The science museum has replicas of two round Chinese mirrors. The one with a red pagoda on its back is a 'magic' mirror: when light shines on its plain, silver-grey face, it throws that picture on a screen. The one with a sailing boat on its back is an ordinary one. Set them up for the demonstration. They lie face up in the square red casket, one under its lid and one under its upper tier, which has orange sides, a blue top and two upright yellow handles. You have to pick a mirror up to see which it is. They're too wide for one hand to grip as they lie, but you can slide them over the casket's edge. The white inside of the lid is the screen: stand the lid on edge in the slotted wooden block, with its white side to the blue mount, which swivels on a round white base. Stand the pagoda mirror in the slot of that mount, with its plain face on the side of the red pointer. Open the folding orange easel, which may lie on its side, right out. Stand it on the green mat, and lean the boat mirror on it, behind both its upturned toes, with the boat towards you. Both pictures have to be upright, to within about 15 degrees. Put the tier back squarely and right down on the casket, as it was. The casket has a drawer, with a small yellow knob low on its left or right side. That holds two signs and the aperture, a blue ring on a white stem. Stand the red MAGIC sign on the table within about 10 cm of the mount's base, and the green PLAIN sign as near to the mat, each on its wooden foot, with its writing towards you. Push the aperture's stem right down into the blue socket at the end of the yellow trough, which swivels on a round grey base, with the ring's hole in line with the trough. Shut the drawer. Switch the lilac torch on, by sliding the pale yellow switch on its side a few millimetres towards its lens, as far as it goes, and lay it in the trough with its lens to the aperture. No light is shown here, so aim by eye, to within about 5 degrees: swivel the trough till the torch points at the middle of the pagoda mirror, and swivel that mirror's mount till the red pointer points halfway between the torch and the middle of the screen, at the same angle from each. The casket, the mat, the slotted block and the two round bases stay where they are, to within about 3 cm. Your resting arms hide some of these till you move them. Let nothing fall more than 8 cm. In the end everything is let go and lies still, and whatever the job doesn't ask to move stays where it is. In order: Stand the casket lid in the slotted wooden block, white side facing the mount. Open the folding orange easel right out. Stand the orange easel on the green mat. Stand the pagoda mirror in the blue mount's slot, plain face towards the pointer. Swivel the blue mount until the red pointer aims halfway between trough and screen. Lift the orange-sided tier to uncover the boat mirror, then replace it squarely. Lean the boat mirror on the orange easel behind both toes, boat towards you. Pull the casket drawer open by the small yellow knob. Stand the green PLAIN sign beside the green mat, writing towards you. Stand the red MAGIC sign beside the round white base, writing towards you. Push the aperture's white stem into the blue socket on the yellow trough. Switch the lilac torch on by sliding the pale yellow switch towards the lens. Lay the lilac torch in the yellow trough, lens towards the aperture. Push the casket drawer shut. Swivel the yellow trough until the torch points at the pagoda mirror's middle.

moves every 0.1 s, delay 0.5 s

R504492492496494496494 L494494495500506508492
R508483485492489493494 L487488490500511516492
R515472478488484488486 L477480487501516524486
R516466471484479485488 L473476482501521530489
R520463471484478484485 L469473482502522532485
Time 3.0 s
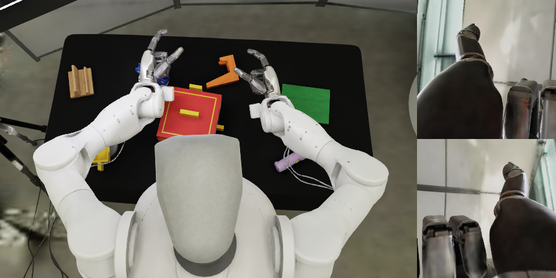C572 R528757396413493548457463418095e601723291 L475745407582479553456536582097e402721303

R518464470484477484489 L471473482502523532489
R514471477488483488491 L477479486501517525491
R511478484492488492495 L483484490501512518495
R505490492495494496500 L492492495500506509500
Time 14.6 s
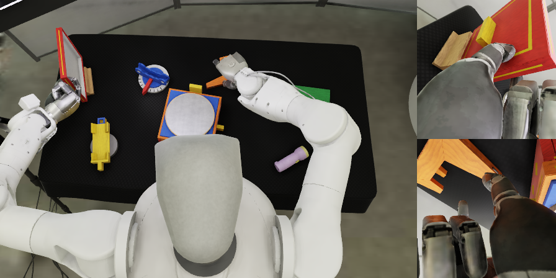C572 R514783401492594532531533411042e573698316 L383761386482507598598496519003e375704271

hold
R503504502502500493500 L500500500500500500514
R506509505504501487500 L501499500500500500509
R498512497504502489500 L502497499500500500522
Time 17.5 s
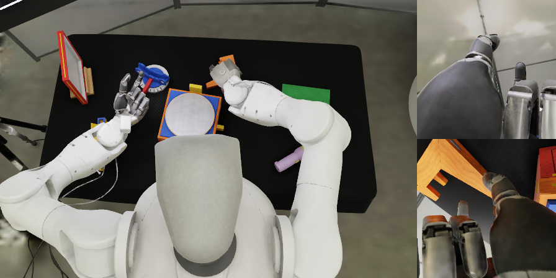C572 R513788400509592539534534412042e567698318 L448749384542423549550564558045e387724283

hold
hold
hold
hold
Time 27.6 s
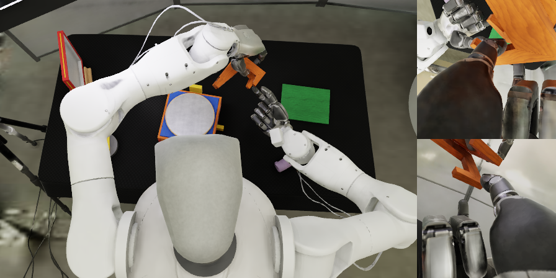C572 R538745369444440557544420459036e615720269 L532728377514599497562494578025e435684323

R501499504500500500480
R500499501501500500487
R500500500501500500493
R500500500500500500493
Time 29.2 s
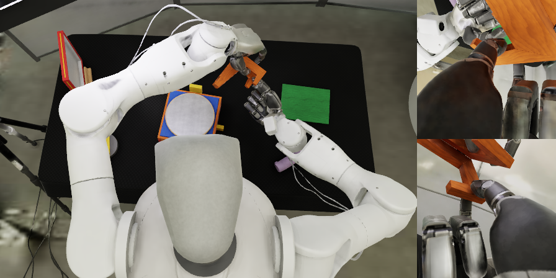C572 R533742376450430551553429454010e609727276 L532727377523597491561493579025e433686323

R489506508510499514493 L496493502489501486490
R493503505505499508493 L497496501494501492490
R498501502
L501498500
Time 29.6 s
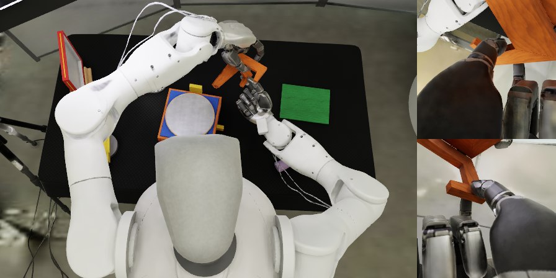C572 R529746379466414537567450445010e597737283 L531723377542587475561493579025e430691323

L501498500
L501498500
L501498500
hold
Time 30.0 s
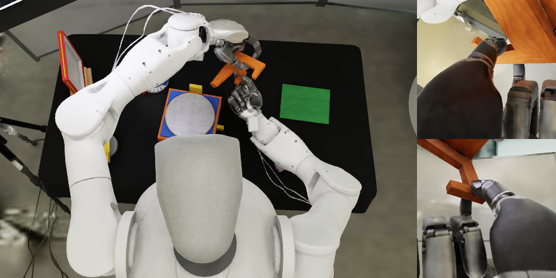C572 R527747381477407529573464442010e587743287 L530722378552579466561493579025e429695322

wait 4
R500502500
R500502500
R500502500 L500500500500500500514
R500502500 L499500500500500500508
R500502500 L498500501500500500514
L496505502499499502509
L496505501499499502513
L496505501500500501510
L492496504500500501505
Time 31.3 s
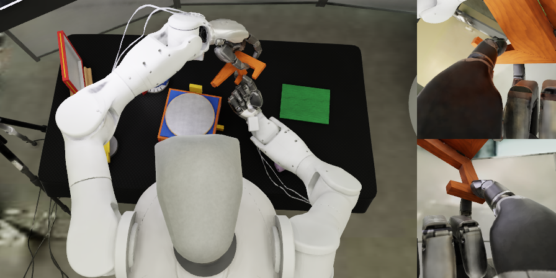C572 R527747381477407529573464442010e587743287 L531720378553578466562492578028e429695323

L488486508
R507503500497503506493 L488483508
R514506500493505513493 L488485507
R521510498489508519493e498513483 L480496498492502500505
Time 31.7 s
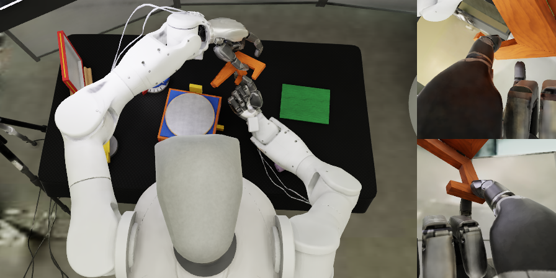C572 R527747381477407529573464442010e587743287 L530721378553578466561492579044e428694322

R526513498486510524493e498515479 L471507490484503499505
R528518498485510526493 L457515485474502499510
R528518498485510526493 L447518481467502499508
R529520497485510526493 L444523484467498502512
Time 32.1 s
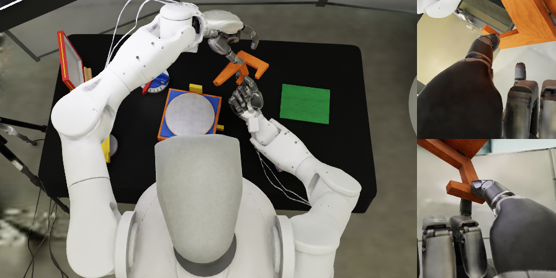C572 R530749382487407535574467441010e587745285 L525713381553578466561493579044e426692322

R530522497485510526493 L445527486468494505510
R530524498485511526493 L446533489471489510514
R530526498485511526493 L448537493473485514511e466491482
R529528497486510526493e495509484 L452540497479479516515e465484479
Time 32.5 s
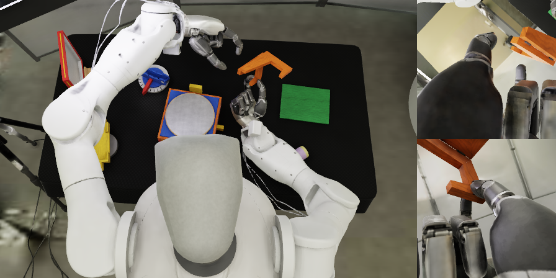C572 R543755381528421554574482436010e587749278 L509717374553558438565518574055e419695319

R530530497486510526493e495508485 L456542500485474519511
R529533498485510526493 L461545500489472519513
R529533499486509525493 L466545501494470518510
R525533498489508521493 L471544502498469515505
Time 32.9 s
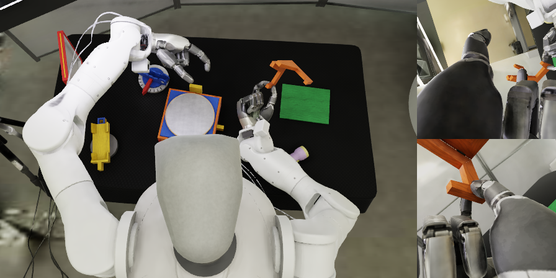C572 R556766381564454562568494427010e586752272 L486729368560532427550557565072e405698312

R521533498490507517493 L474543501500468514500
R510526499494503509493 L476544499501467512500
R502518500 L478543499503467510500e489499485
R500509500 L483534498502474507500e496497494
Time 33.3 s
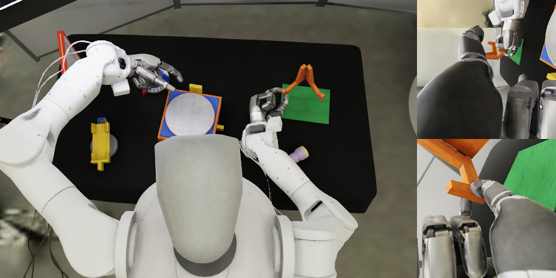C572 R570781380582498557557501418010e585755267 L471748369578540451502576565090e392694301

L489522498502482504500
L494513497501491502500
L498506497
L499503498
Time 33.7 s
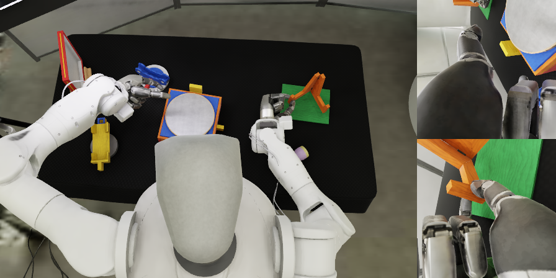C572 R575792380585515551552501414010e584756266 L461766369584555495457571556091e384695292

L500502498
L500502498
L499502498
L499502499
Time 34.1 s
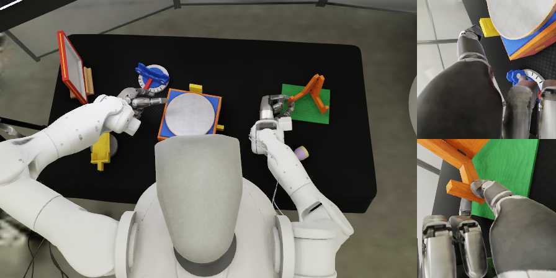C572 R575793380585516551552501414010e583756266 L458771369581557510446568550091e383695291

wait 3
R499506501500498500493
R498512501500497500493
R499513500
R499510500
R499505500
hold
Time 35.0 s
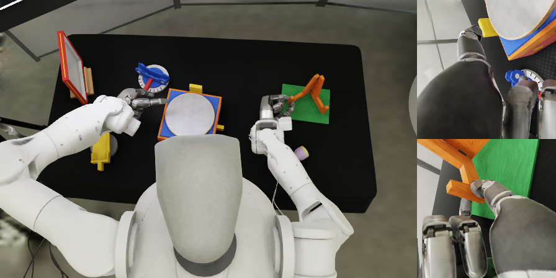C572 R575793380584515552553501415010e583756266 L458771369581557510446568550091e383695291

hold
hold
R500500500500500500514 L508517497501502500500
R500500500500500500508 L515534493502503501500
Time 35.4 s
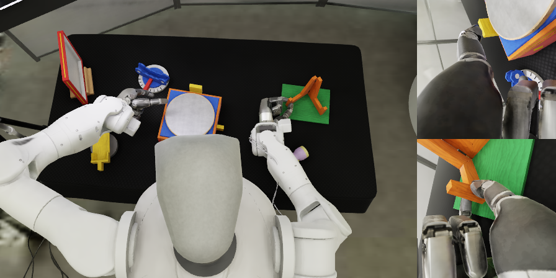C572 R575797380583515553554501416010e582757266 L458772369581557510446568550091e384696291

R500498499500500500511 L516532493
R500497499500500500508 L515524496
R500498498499500500513 L508512499
R500497498499500500511 L502502500
R491497494500500500505 Le502494503
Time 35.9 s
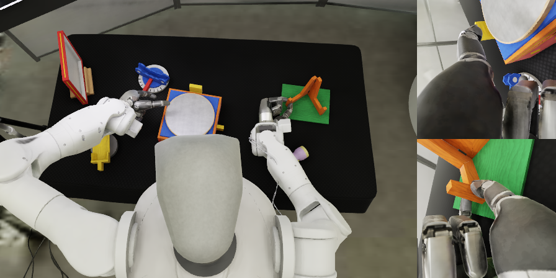C572 R575797380583515553554501416015e582757266 L461779368581558509447567552091e385698293

R483497489 Le503493504
R480497488
R481497489
R490498493
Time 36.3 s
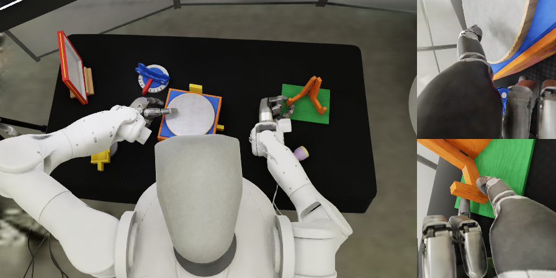C572 R574796380583516554554501416029e582757265 L465785367581558508447567552091e389701297

R498500498
hold
hold
hold
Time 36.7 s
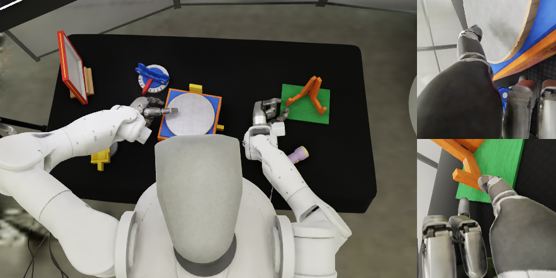C572 R567794375583516554554501416029e582757264 L465785367581558508447567552091e389700298

hold
L502508500
L504516500
L503514499
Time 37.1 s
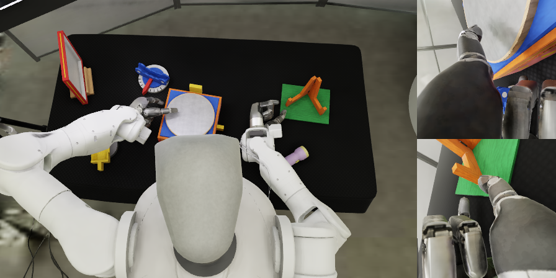C572 R566794374583516554554501416029e581758263 L465785367581558508447567552091e389700298

L501509499
L490504502
L480503504
L475503505
L475502504
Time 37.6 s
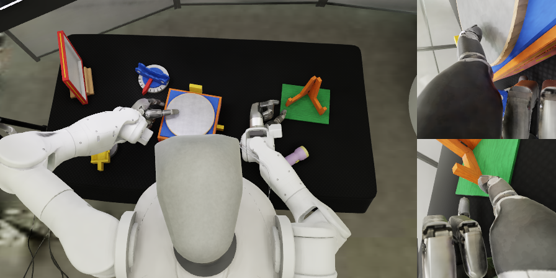C572 R566794374583516554554501416029e581758263 L466789367581558508447567552091e390701299

L475502504
L475502504
L482494498495494492488
L489485492490489483488
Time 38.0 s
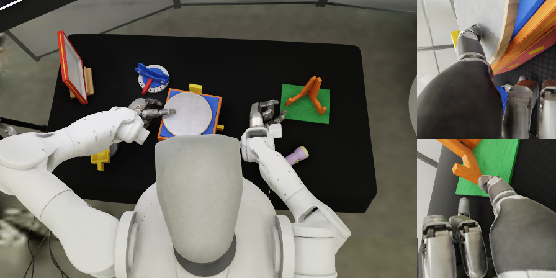C572 R566794374583516554554501416030e581758263 L460790368582557508448567553092e389701298

L496488490488487480483
L501493489488485479487
L504495489487485479482
L504495490487486479487
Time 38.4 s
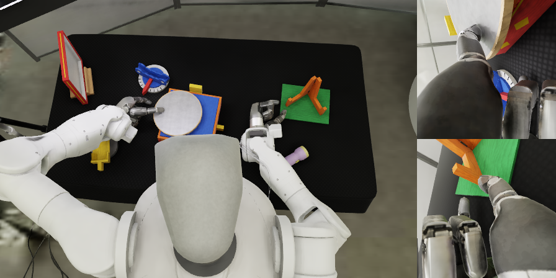C572 R566794374583516554554501416030e581758263 L451789369584553510449571549087e386701294

L505495491488486478482
L505495493487485478487
L503497495490489484490
L502499497493492489494
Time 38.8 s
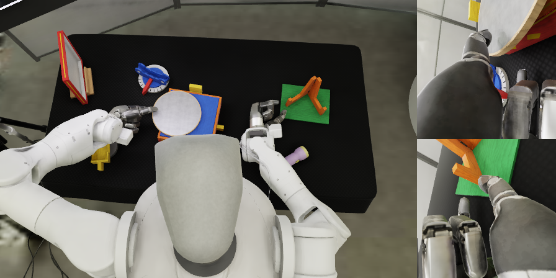C572 R566794374583516554554501416030e581758263 L452785364594527522468592524059e382702287

L501499498496496494500
hold
hold
hold
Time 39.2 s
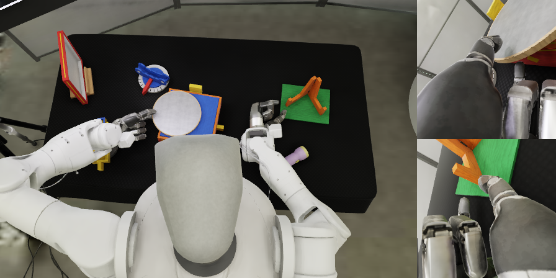C572 R566794374583516554554501416030e581758263 L454782362592504539495600504035e381705284

hold
L504501500
L508502500501500500500
L506502504501499500480
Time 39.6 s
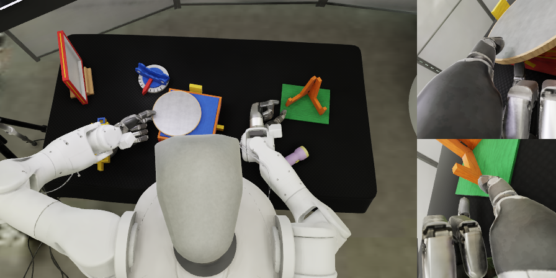C572 R566794374583516554554501416030e581758263 L454782361591500542500600500032e381705284

L502502507500500500480
L500501505500500500484
L501500501500500500491
L500500500500500500495
L500500500500500500495
L500500500500500500495
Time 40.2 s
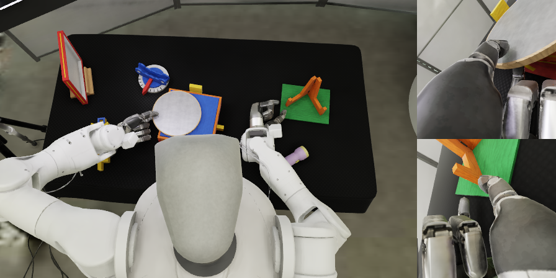C572 R566794374583516554554501416030e581758263 L456783363591500542500600501010e381706285

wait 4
R505486499502499492500 L500489500
R509473497504498483500 L500477500
R512461495506496474500 L496477506496493491495
R514452494507494468500 L493481511492487482495
R513454493508491467500 L491488512488485476495
R509459492508489467500 L490493512486483472495
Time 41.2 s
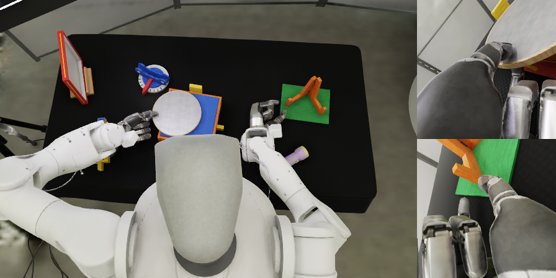C572 R567792374583511554555499416030e584756263 L456781363591500542500600501008e381706285

R505465492508487467500 L491496509484483472495
R502468492508486468500 L492497507482485472495
R499472491509484470500 L492497505481486472495
R498475491509482470500 L492496503480487471495
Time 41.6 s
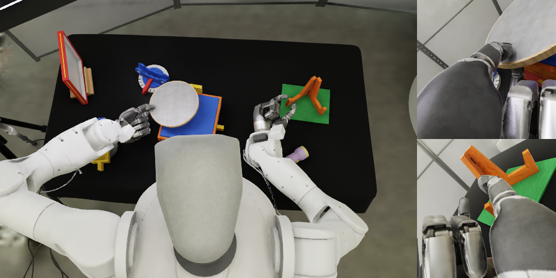C572 R572773372573468560559484421030e594749263 L454773367581484557525596492008e380705282

R497479491509482470500 L491494500480488471495
R495481492510482471500e516477494 L490493498481488472495
R494484492510481471500 L487491495481488471495
R494486492510481472500 L485489493482489470495
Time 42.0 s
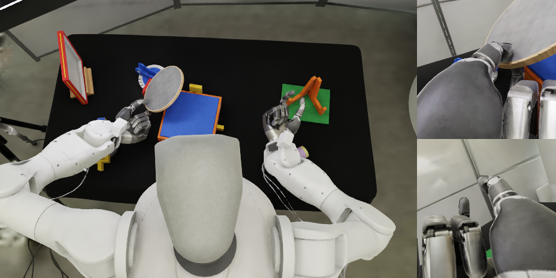C572 R572758368534432565563465430030e606738261 L450771370553472580567572481008e380707281

R493487492510481472500 L481485491484489469495
R493489492511481472500 L478481489485489468495
R494490493512482472500 L470472486487487469495
R497494497506490485500 L479485489494493483495
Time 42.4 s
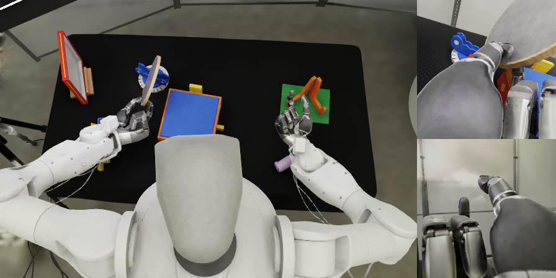C572 R569749364481418554561447441030e614728260 L445767369525480595594528481008e378708277

R496495498506490485500 L472476485494491476495e498521445
R493495495511484475500 L467472484496490475495e503529434
R495492496514483472500 L459468483497489475495e505524433
R495493496514483472500 L458475485498490482495e506519441
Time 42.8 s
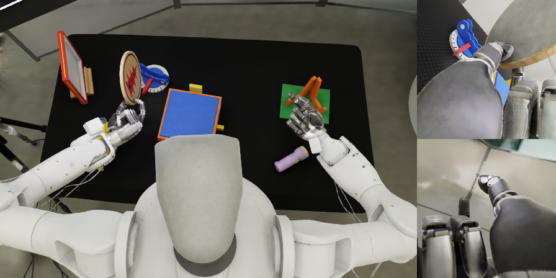C572 R566744361435429527551433447030e617721261 L437759366503493600598481496008e376708268

R496494497514484472500 L464484488498492490495e507516452
R497495498515486471500 L477494492498495496495e508514467
R499495499516486471500 L494502497
R501495500517487472500
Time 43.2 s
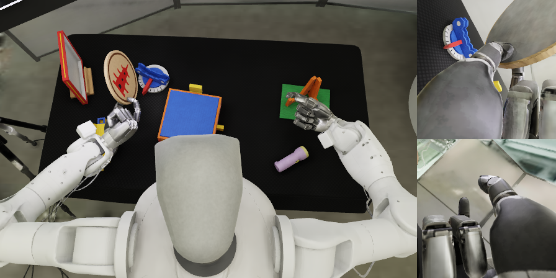C572 R563742359412452502539426445030e618718264 L434752363497496600592460501008e376714255

R501495500518489472500 Le509517490
R503494501518491472500 Le513522486
R505494502519492472500
R508494503521493472500e506482495
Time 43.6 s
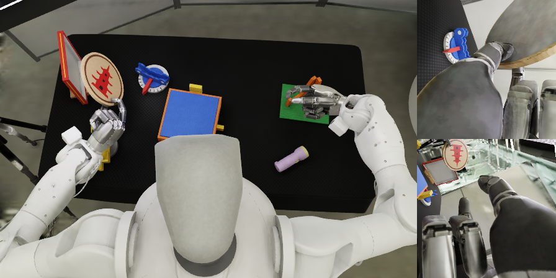C572 R562741357404497473520427435030e618715268 L425748360489499599587452509008e379721242

R511494504521495472500e507480491 Le515522488
R513493505522497472500 Le519528485
R514494505523498473500
R517493506524500474500
